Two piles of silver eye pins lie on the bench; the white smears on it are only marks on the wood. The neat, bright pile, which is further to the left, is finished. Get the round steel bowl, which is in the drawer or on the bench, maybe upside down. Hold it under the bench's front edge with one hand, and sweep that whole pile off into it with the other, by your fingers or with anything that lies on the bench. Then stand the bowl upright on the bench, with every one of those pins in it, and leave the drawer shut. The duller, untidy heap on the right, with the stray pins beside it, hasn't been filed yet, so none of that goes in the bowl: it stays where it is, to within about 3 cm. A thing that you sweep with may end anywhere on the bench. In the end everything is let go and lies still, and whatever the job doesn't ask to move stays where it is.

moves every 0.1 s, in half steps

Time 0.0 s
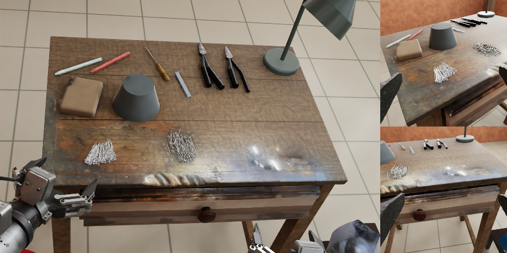C547 R574690374500529596600502499101e611698222 L478688394535527589593500463101e390700269

L515504540490494503500
L528506581482488503500
L541494605482486501500e548486669
L539496607480484503500e525442678
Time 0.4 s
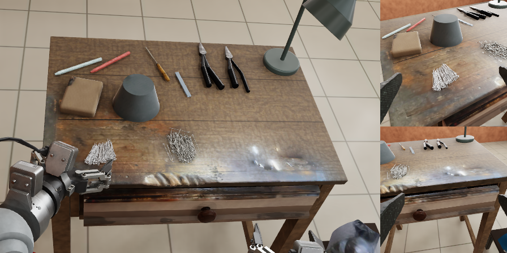C547 R574690374500529596600502499101e611698222 L483691408528540587596496472101e399701289

L535498609480484510500
L537498608481486507500
L539498607481486505500e564432630
L533502607479484506500e570422620
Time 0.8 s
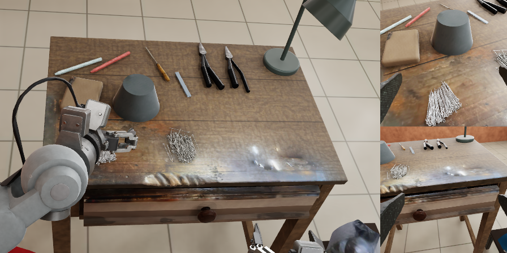C547 R574690374500529596600502499101e611698222 L491692428517554582598496482101e410688317

L532498610479484508500
L531500608479482506500
L531504608479482506500
L529508606479484506500e596396580
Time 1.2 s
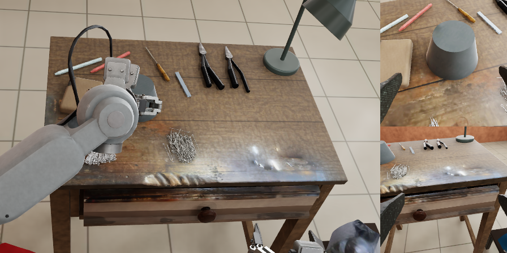C547 R574690374500529596600502499101e611698222 L499693448507567574600497493101e428674335

L519510592481486507500e585404560
L507508579487486506500
L506512552490490503500
L501512535492494502500e536448517
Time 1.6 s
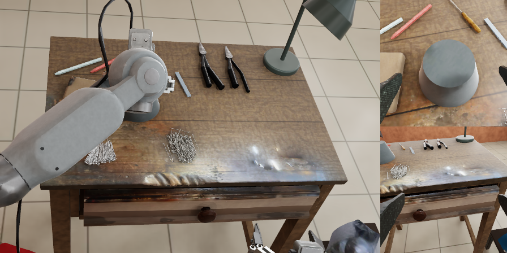C547 R574690374500529596600502499101e611698222 L503696461501574567600499500101e442661343

L497506519e511462511
L491496513
L499498502
hold
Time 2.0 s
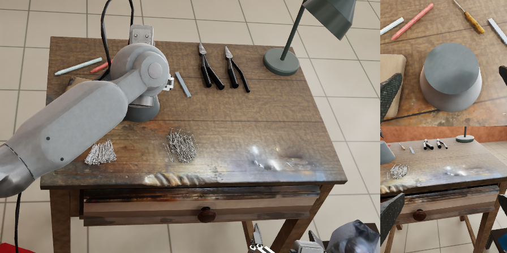C547 R574690374500529596600502499101e611698222 L502696463499574567600500501101e444657344

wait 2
L501520510
L503542518
L496552518
L493550514e505484505
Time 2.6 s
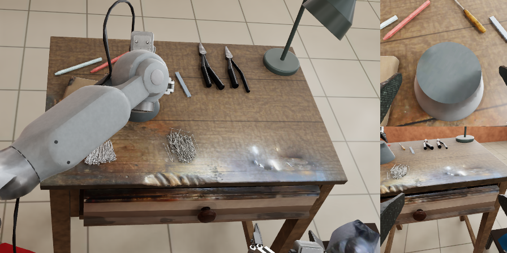C547 R574690374500529596600502499101e611698222 L504703466501574567600499501101e446657344

L494534510e500476506
L488516509
L489506507
L493504504
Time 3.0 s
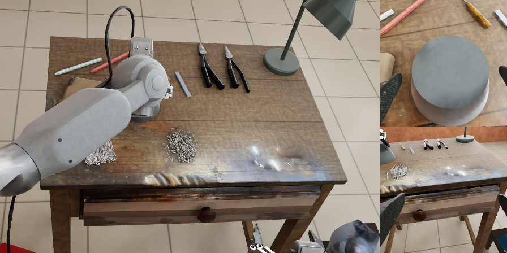C547 R574690374500529596600502499101e611698222 L503706467500574567600500501101e446654345

L496502501
hold
hold
R500500500500500500460 L498500501500500500468
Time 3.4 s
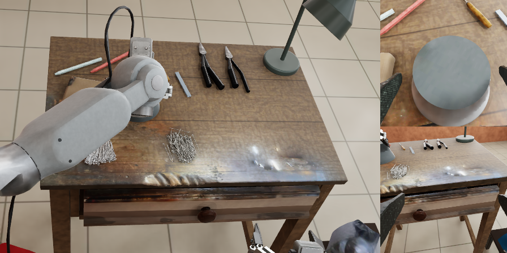C547 R574690374500529596600502499097e611698222 L503706467500574567600500501097e446654345

R500500500500500500460 L498500501500500500468
R500500500500500500460 L498500501500500500475
R500500500500500500466 L498502501500500500485
R500500500500500500478 L498500501500500500484
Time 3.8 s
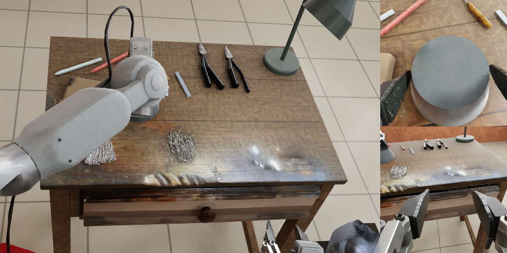C547 R574690374500529596600502499047e611698222 L502706467500574567600500501085e446654345

R500500500500500500488 L500500500500500500484
hold
hold
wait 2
R468506504497496521500 L500470500
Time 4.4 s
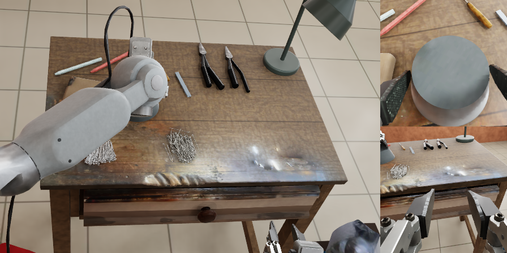C547 R573690374499529596600505500040e610699223 L502706467499575567600500501085e445654345

R436510509495490543500 L500438500
R425510514493488550500e488516524 L499418490502500493490
R431510514493490550500e499506525 L496418478502500485490e442464501
R429512515494490547500 L488448447500502469490e389492487
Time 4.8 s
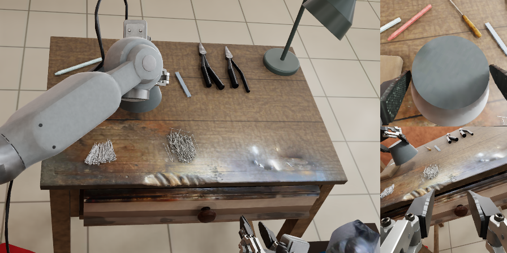C547 R558692376481530593592539506040e607703226 L502694463506575566600491502085e437651344

R425514514495490549500 L477464430501502458490
R425514514493490550500e474522517 L476486409501504450490
R427514513493488550500e479518516 L484494401501506448490
R427514513493488550500 L485494396500506446490
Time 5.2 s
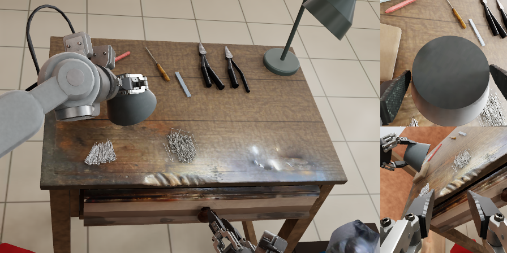C547 R542694379463524590571569511040e600708230 L496690446532568566590457500085e409658333

R427516513493490552500 L481492399498504447490
R427514513493490550500 L477494399499504449490e386532400
R427518513491490550500e454526514 L477494400501504448490
R427518513491490550500e454524514 L475498399499504449490
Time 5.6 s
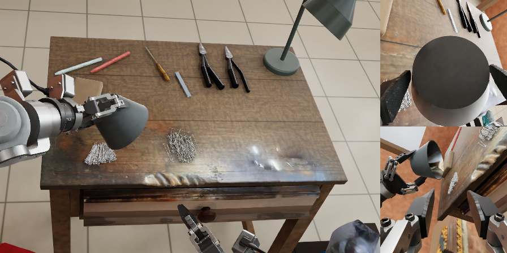C547 R526696381449512585541591511040e590714232 L492688427557550565567426499085e387664313

R425518514493488550500 L475500399496504447490
R425518514493488550500 L473498402497502449490
R425520514491490550500 L471502400497502449490
R500500500500500500500 L500500500500500500490
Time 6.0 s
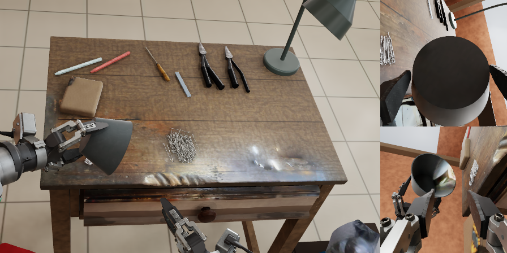C547 R520695383444502583520597511040e583718234 L487689411571532563542409500084e373662294

R500500500500500500500 L500500500500500500490
R490500501500498506500 L509456495505502482490
L486506485
L501504498
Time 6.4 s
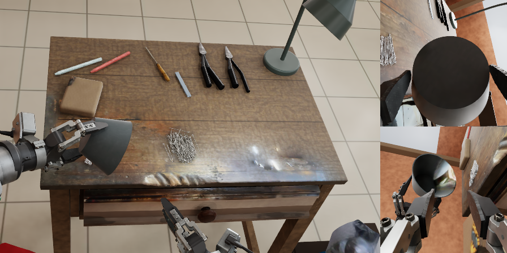C547 R519695383444501583519597511040e584717234 L487686411572529563538408498084e373662294

hold
hold
Re526490505
Re553478511
Re567470517
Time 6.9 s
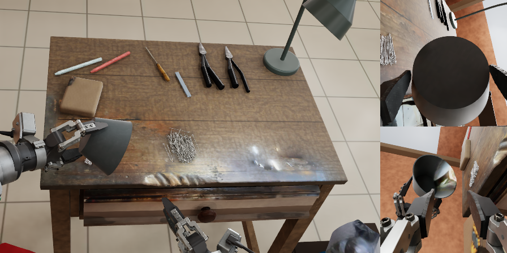C547 R519695383444501583519598512040e589715235 L487686411572529563538408498084e373662294

Re567466519
Re572460522
Re575454525
R504504501e578448529
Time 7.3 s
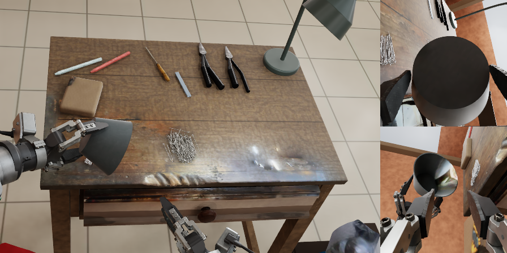C547 R518695383443501582519597512040e600709239 L488686411572529563538408498084e373662294

R504504501e577444531
R506506500e575440534
R506506500e571436535
R508506500e568432538
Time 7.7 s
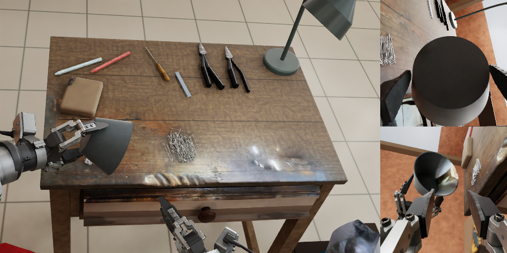C547 R518694383443501582519597512040e610701244 L488686411572529563538408498084e373662294

R509506502e565430541
R511508501e561428542
R511506501e557426543
R513508501e554424546
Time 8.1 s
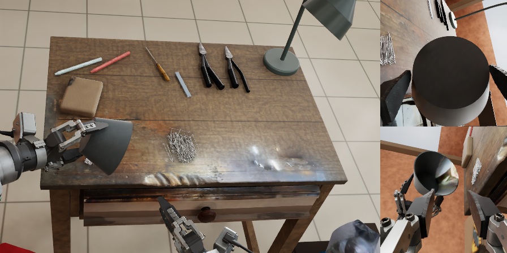C547 R517694383443501582518598512040e619691251 L488686411572529563538408498084e373662294

R513506501e548422547
R513508501e541426545
R513506503
R515506502
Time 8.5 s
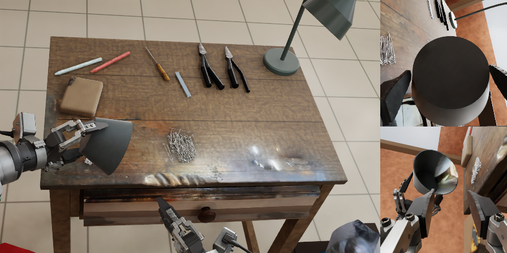C547 R517695383442501582519597512040e624683256 L488686411572529563538408498084e373662294

R515504502
R511502501
R504502501
hold
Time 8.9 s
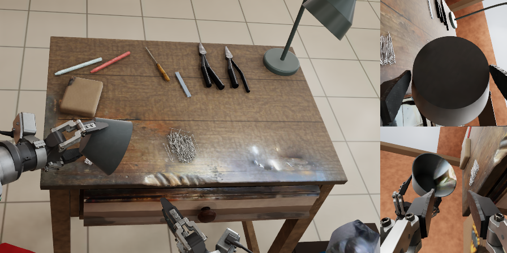C547 R519695383443501582519597512040e625681257 L488686411572529563538408498084e373662294

hold
hold
hold
hold
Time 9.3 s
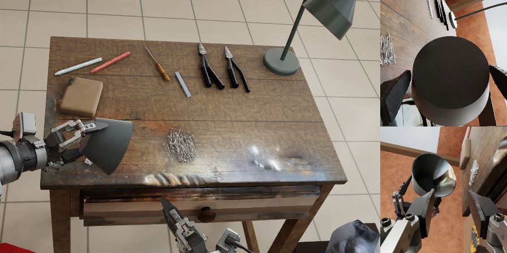C547 R519695383443501582519597512040e625680258 L488686411572529563538408498084e373662294

hold
R492496523493486512500 L507494488502492483490
R481492546488472524500 L512488476503484466490
R487484568488468526500 L518496460502484462490
R488488570488468526500 L518496460500486463490
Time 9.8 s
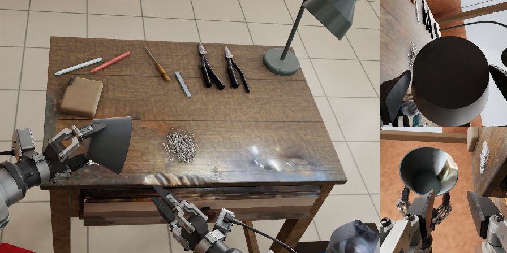C547 R514694390427497569501600505040e622681265 L489683407570510571516401499084e373666290

R494490562490476523500 L519492462502486462490
R496494553493480519500 L521492461502484460490e519564472
R495496536495486512500 L520498466501486467490e523570471
R500498529496492507500 L515496471500490471490
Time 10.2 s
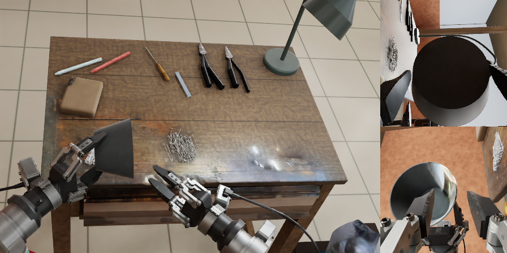C547 R512692398420491559489599499040e617683274 L493681401562492578491400497084e376676286

R497500513497494505500 L507496481501492481490
R500500506 L507498486501494487490
L504498493500498494490e511524487
R496498499 L503500495e506514490
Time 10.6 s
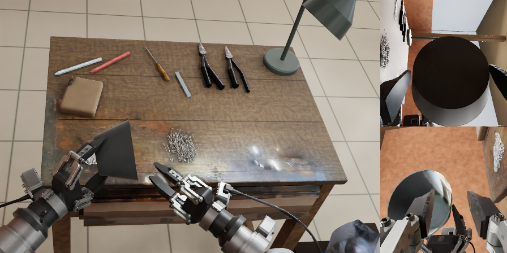C547 R513692400419491558487599498040e616683276 L493680399558487580483402496084e378681283

R496498499
R496498499
hold
hold
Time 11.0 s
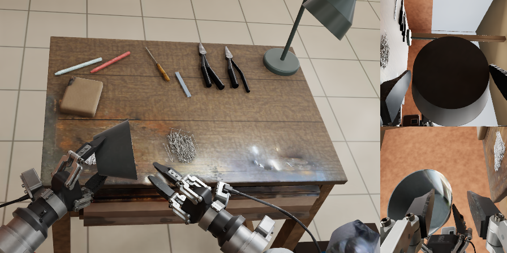C547 R512692399419491557487599498040e615683277 L493680399558487580483402496084e378682283

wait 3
R474498505
R449494510
R440492508501500498500
R452494505
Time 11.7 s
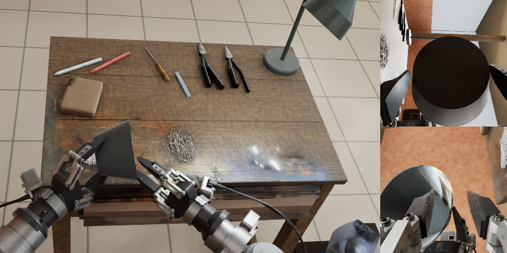C547 R504691401419491558488599498040e612685280 L494680399559487580483402496084e378682283

R468496504
R476498502
R490502501
R496502501
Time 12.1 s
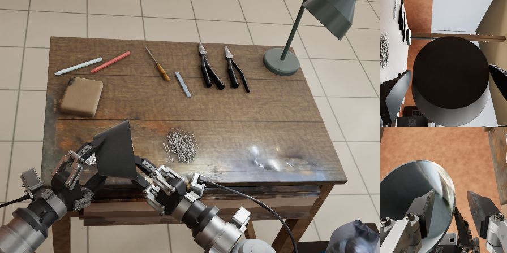C547 R500690402419491557488599498040e610686282 L493680399559487580483402496084e378682283

hold
hold
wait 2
R500504500500500500460
R500502500500500500460
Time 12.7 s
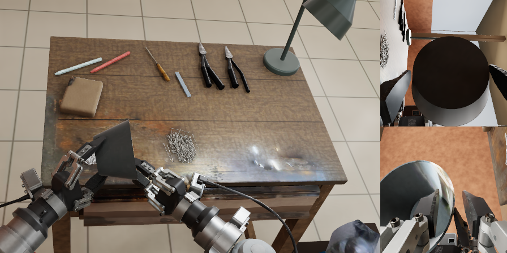C547 R500690402419491557488599498020e610686282 L493680399559487580483402496084e378682283

R500500500500500500471
R499500498500500500490
R499500498500500500495
R499500498500500500495
R500500500500500500495
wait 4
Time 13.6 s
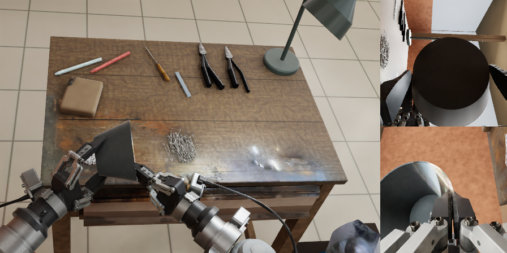C547 R500690402419491558488599498005e610686282 L493680399558487580483402496084e378682283

L502500499500500500517
L500500500500500500517
L500500500500500500515
L500500500500500500505
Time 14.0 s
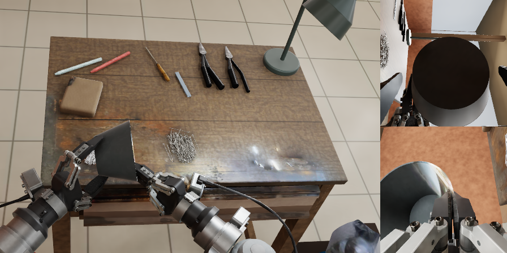C547 R500690402419491558488599498005e610685282 L494680399559487580483402496100e378681283

hold
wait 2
R517498502499500496495 L470506498499500504500
R534498503500498494495 L442514493498500507500
R529508500508498475495 L446518508495502526500
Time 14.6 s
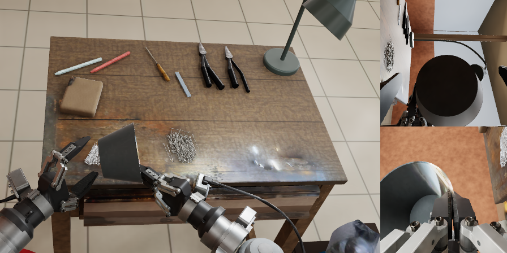C547 R503692402418496557494600499005e612683281 L487683398559491580488401498100e374675281

R513522494511500458495 L472522520492506546500e473446501
R498522484512498453495 L487504530495508551500e488460516
R493520481514496453495 L491498536495508551500
R493522483514498451495 L493500537493508552500
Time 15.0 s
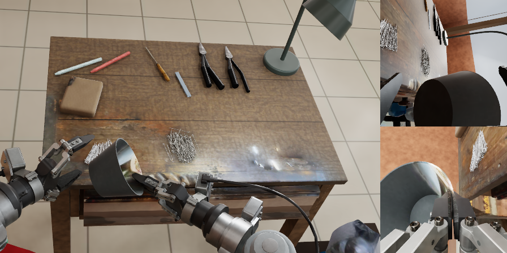C547 R504699399420519556528596507005e617677282 L484687403562520576525403505100e371667285

R493524483512498453495 L491500538493506552500
R488522480512496453495 L491502538495506551500
R491524482512498453495 L494502539495508549500
R491520482514498453495 L494504539493506550500
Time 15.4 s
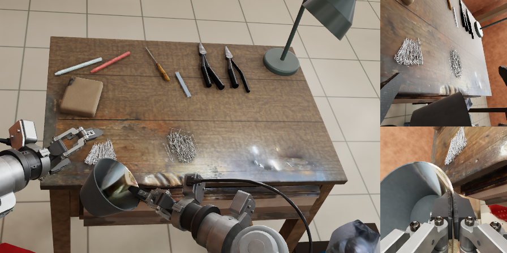C547 R503706396430542558559579514005e618671284 L482691409553547570559420508100e376666296

R491522482514496453495 L493502541493506552500
R489522482512496453495 L498502540493508550500
R487524483512496453495 L496506540493506550500e565506586
R485528483512496453496 L498510540493506552500e571502587
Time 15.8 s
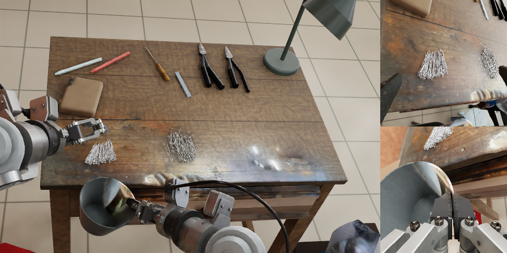C547 R503713393447558562583552521005e616666290 L481694416535568564585448509100e387667312

R486532485512496451496 L504514538493508550500
R486540495509496462495 L508524537493508550500
R486544508506496476496 L510534537491506552500
R498542517503500487496 L522544527492506546500e573460569
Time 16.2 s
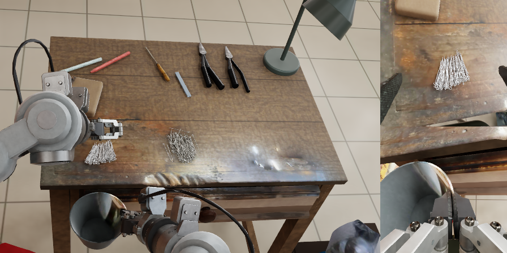C547 R501721392460566564592531525005e611665297 L483700422511580559598482506100e402665327

R499530519 L529548523493504537500e565456557
R501514512 L515542519495502528500
R499506504 L514530513496502518500
L502514508498500509500e512478513
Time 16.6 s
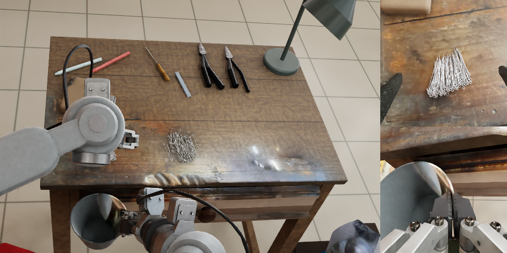C547 R501724394462566564592529525005e609666298 L487707425499583556600499504100e411660335

L499504504e502480506
L495496505
L493498504
L495498503
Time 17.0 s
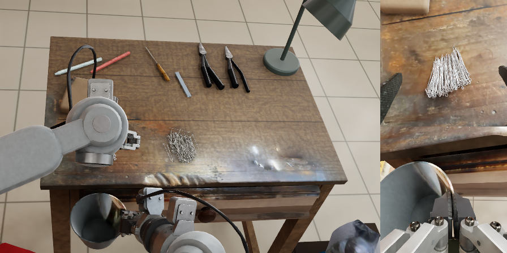C547 R501724394462566564592529525005e609666298 L487707425498583556600500504100e412658335

L495498503
hold
hold
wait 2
R502500506 L500520515500500500470
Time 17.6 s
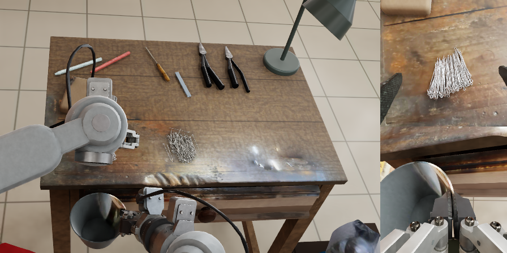C547 R501724394461566564592529525005e609666299 L487707426498583556600500504097e412658336

R501500512 L501538527500498500470
R502502514 L502544516500498500477
R501500512498500499496 L504538501498500501494e497480505
R503498510 L503530495e493468506
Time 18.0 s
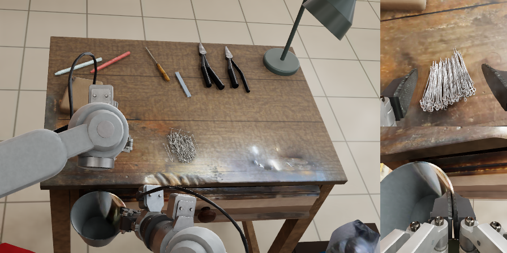C547 R500725396462567564592530525005e608666299 L487714428498583556600499504071e413658336

R503494510 L494518502
R503496505 L496510501
R501496502 L502504499
hold
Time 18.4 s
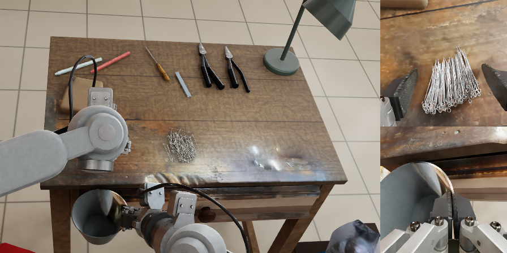C547 R501725397462567564592529524005e608666300 L487716429497583556600500504071e412656336

hold
hold
hold
hold
hold
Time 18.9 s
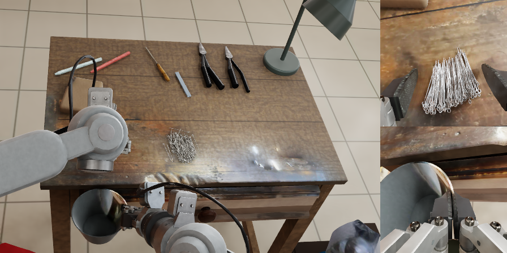C547 R501724397462567564592529524005e608666300 L487716429497583556600500505071e412656336

L503498495500500500475
L502494491500500500475
L501496481499500498481
L502498477498500499495e487476499
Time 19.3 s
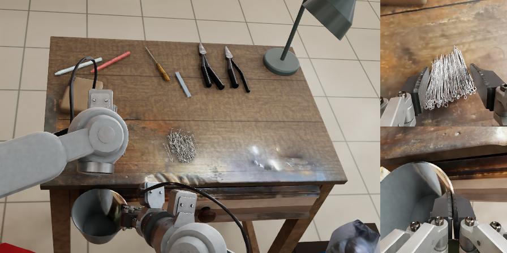C547 R501724397462567564592529524005e608666300 L487715427498583556600499505046e412655336

L499500467e487472499
L502500460496500501500
L503500456496498501500
L505500455496498501500
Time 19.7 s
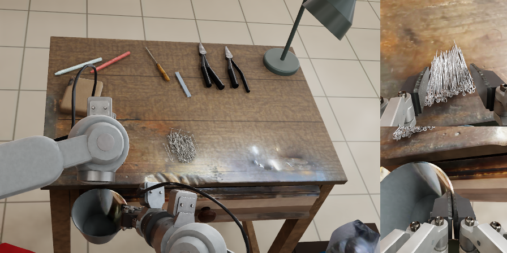C547 R501724397462567564592529524005e608666300 L487715419497584554600500507046e409652336

L505502455496500499500e489480499
L503502458496500499500e487474499
L499502459494500502500
L503502458
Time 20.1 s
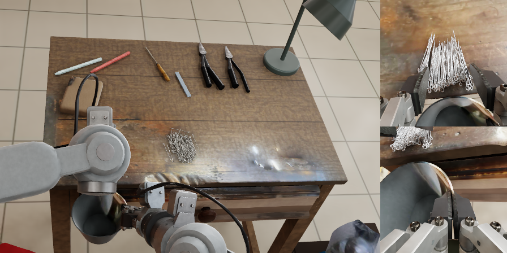C547 R501724397462567564592529524005e608666300 L488715411497586551600499508046e408648336

L503502458496498501500
L505502455496498499500e494470502
L506502455494500500500e494462502
L501502458
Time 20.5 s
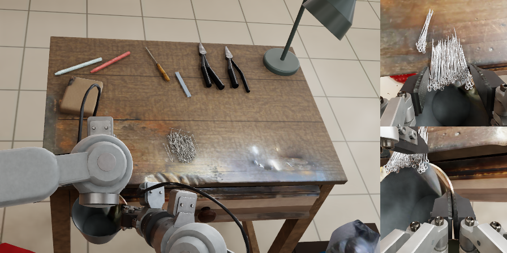C547 R501724397462567564592529524005e608666300 L489715403496587548600499509046e407644336

L501502467496500501500
L501500473
L501498487e499472502
L500498494e501472502
